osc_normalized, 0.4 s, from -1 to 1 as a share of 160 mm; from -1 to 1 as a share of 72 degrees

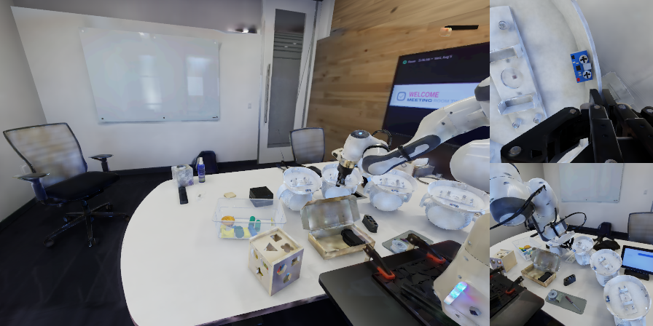R 642 -171 176, 36 -19 -91, -70 59 -40, 6. Camera -150 634 655, 89 -29 -35, -29 -96 3

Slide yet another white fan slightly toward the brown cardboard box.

[-0.059, 0.000, -0.001, 0.001, -0.005, 0.023, 0.99]
